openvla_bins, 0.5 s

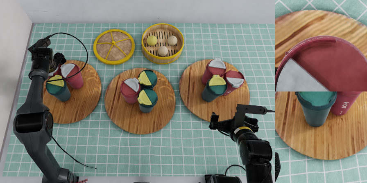R 331 92 768, 12 -32 94, 99 8 -10, 99. L -391 -103 961, -25 11 96, 69 -67 26, 87. Camera 969, -1 -39 -92

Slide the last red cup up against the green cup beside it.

128 128 128 128 128 128 254 131 129 127 128 121 113 189
